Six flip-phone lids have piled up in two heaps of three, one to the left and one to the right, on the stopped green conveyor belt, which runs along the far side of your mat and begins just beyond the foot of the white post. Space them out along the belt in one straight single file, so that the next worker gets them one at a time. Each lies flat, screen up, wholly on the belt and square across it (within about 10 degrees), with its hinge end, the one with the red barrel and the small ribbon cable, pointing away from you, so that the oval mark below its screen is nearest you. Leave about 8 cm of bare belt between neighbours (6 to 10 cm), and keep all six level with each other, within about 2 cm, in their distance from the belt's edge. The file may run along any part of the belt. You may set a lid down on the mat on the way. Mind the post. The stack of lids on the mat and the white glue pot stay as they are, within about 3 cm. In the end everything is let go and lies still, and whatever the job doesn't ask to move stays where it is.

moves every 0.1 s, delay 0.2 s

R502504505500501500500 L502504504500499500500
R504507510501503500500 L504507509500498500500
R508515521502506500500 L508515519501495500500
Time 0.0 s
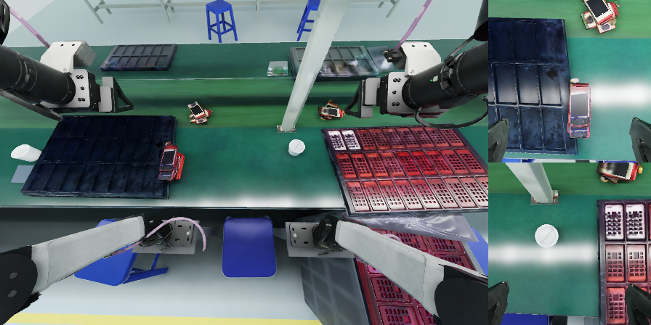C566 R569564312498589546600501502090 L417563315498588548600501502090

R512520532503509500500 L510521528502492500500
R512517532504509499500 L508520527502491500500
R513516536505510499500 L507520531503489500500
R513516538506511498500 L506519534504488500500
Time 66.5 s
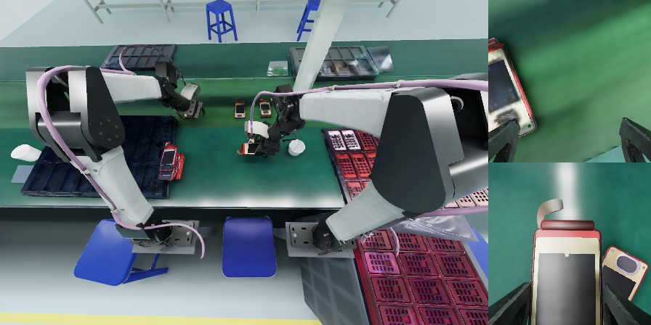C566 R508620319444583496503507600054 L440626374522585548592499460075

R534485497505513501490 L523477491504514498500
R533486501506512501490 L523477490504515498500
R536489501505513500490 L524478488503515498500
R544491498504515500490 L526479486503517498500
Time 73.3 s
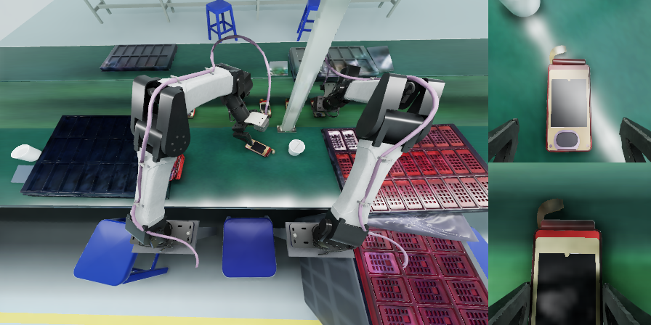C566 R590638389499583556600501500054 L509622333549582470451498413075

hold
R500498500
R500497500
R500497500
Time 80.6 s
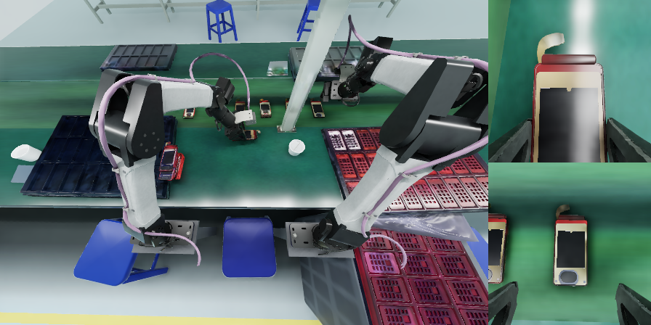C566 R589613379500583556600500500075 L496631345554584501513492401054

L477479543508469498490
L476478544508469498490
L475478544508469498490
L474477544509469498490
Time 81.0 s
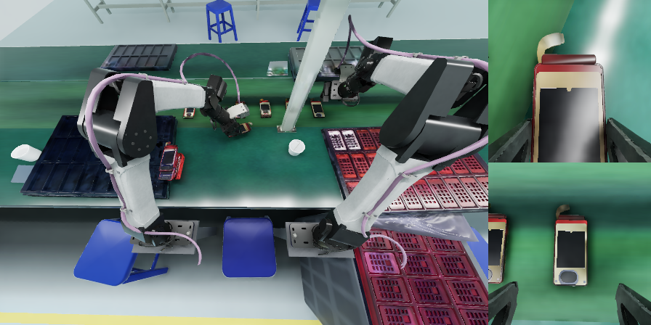C566 R589613379500583556600500500075 L488632354549585517544493410054

L473477543509469499490
L472477543509468499490
L472477544509468499490
L471477545509468499490
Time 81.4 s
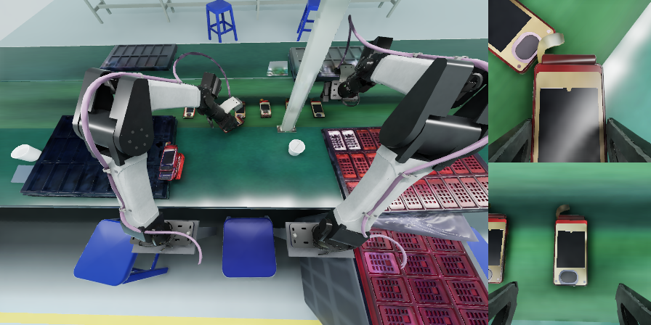C566 R589613379500583556600500500075 L481632361542586529565494424054

L471477546509468499490
L471477548509469499490
L472481546509470499490
L472489542507471499490
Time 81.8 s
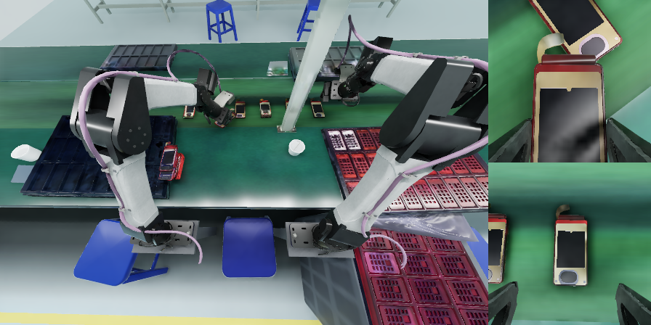C566 R589613379500583556600500500075 L474630369530586541584497445054

L473494537506472500490
L474495535505474500490
L475495533505476500490
L475495530505478500490
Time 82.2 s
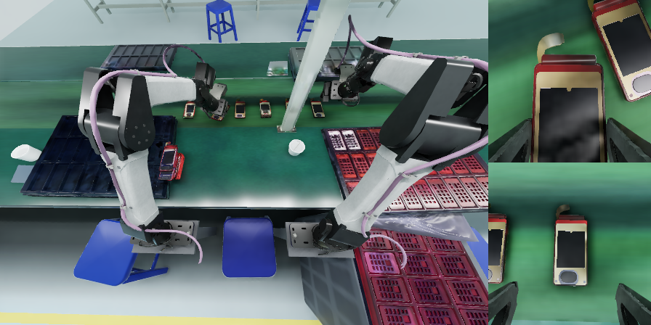C566 R589613379500583556600500500075 L467629378518585549595498468054

L476499527505479501490
L478502525505481501490
L482505522505484501490
L485505519505488501490
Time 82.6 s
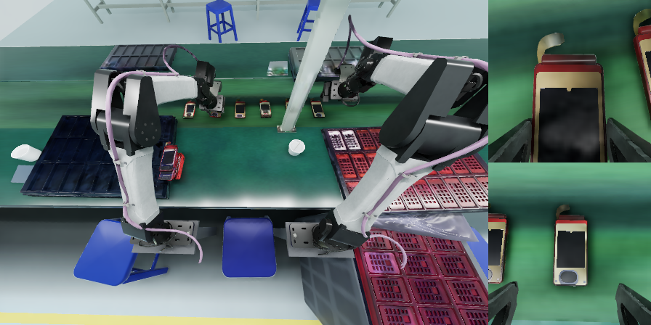C566 R589613379500583556600500500075 L462631384509585552599499486054

L487503518505490500490
L489497518506492500490
L490495519507494500490
L492494518508495500490
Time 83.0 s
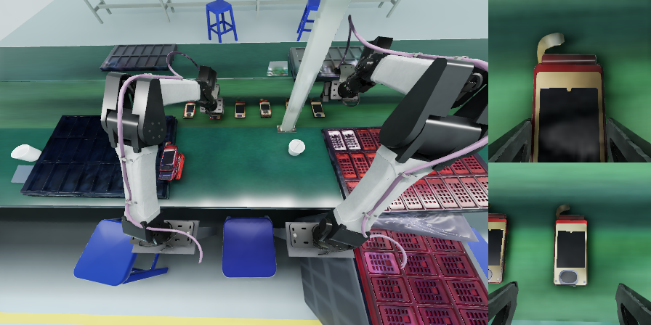C566 R589613379500583556600500500075 L460636384503586550600499495054

L492496518508496500490
L493497517507496501490
L492498515507496501490
L492499514506496501490
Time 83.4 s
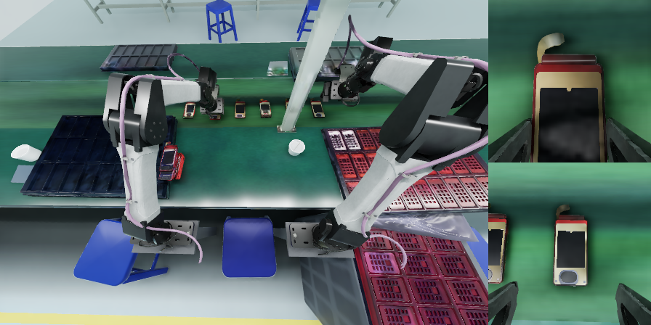C566 R589613379500583556600500500075 L460637386503586551600499496054

L492499513506497501490
L492498512505497501490
L492498511505497501490
L492498511504497501490
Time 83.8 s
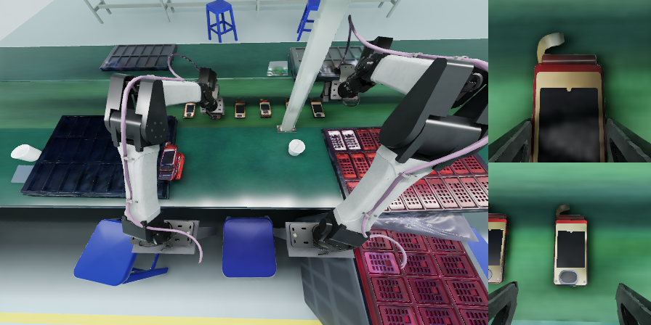C566 R589613379500583556600500500075 L460637387502585553600499497054

L492498510504497501490
L493498509504497501490
L495498507503498501490
L497498505
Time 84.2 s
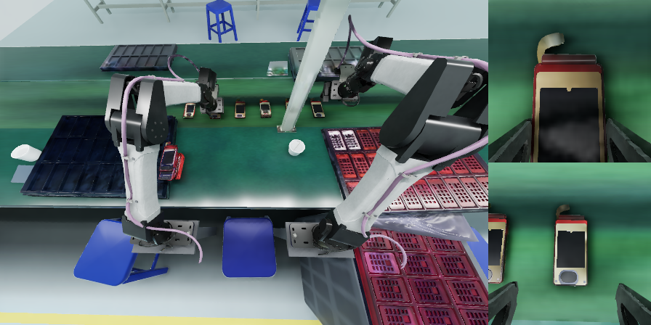C566 R589613379500583556600500500075 L459637388502584554600499498054

L499498503
L500498502
L501498501
L501498501
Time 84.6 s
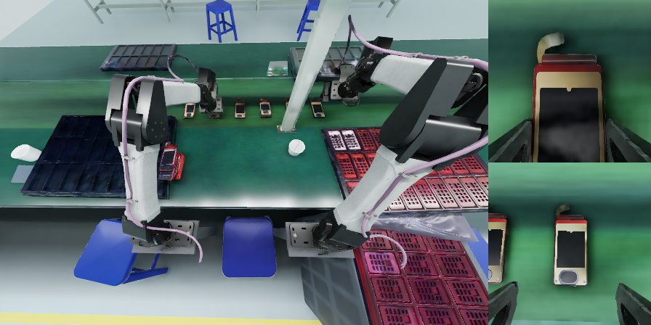C566 R589613379500583556600500500075 L457637389500583555600500499054

L501498501
L501498501
L501498501
L501498501
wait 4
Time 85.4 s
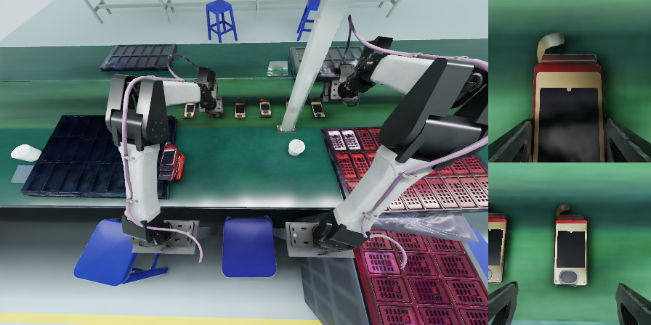C566 R589613379500583556600500500075 L458637389500583556600500499054

L501500499500500500518
L500500499500500500518
L500500499500500500514
hold
hold
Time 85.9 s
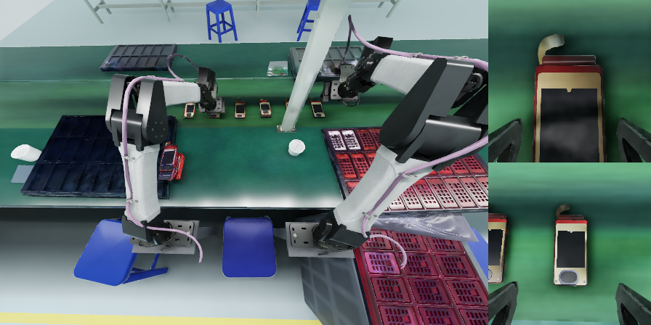C566 R589613379500583556600500500075 L458637389500583556600500499070

hold
L500495499
L500489499
L500474499
L500458500
L501444494
L501434487
L500436478502500499505
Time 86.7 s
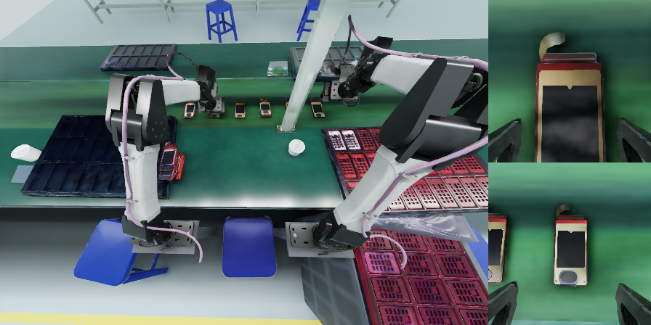C566 R589613379500583556600500500075 L457635389500584554600501499070

L501445473502500499505
L500463471
L500477472
L501485478
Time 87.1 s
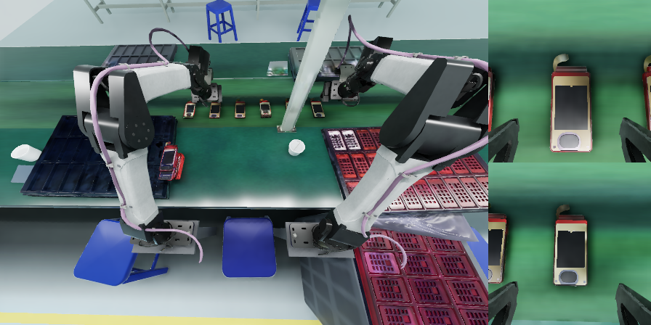C566 R589613379500583556600500500075 L456616384500582558600499500075

L503487482
L503487487
L504486490
L504487492
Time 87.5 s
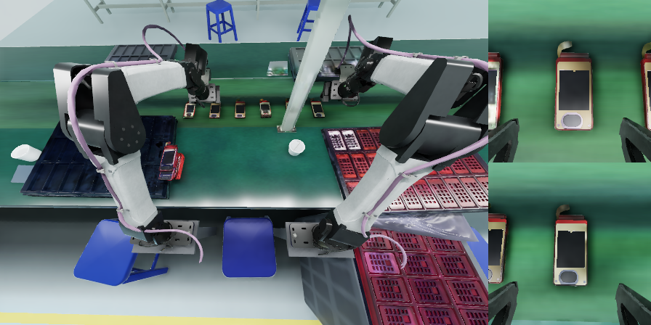C566 R589613379500583556600500500075 L456615381500583555600500501075

L504487493
L504487493
L504487493
L503488494
L502492496
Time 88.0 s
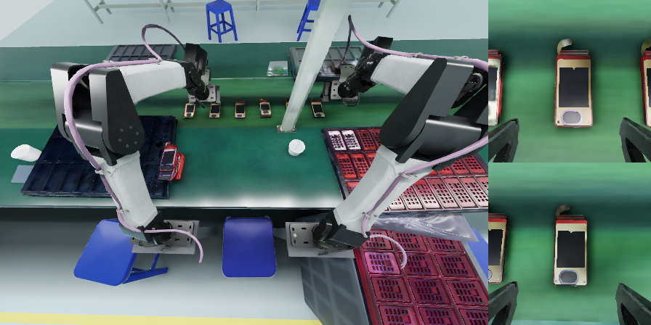C566 R589613379500583556600500500075 L456614380500583555600500501075

L500498498
L499503499
L499505499
L499504500
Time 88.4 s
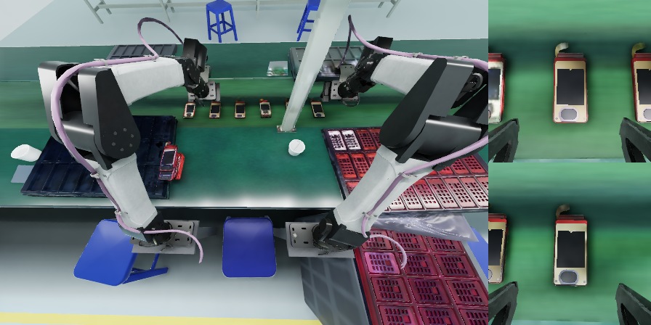C566 R589613379500583556600500500075 L457611379500582557600500500075

L500503500
L500502501
L500502501
L500502501
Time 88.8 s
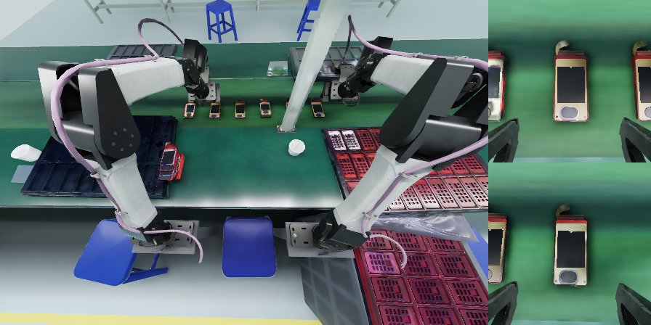C566 R589613379500583556600500500075 L457611378500583556600500500075

L500502501
L500502501
hold
hold
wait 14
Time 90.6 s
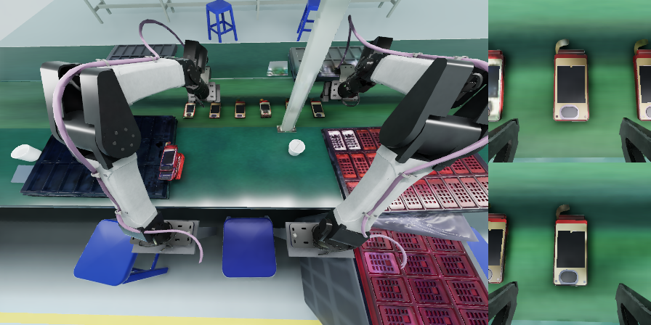C566 R589613379500583556600500500075 L457612378500583556600500500075

hold
hold
hold
hold
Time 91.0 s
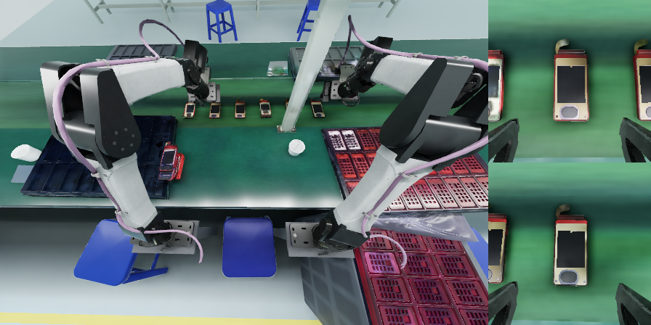C566 R589613379500583556600500500075 L457612378500583556600500500075

done
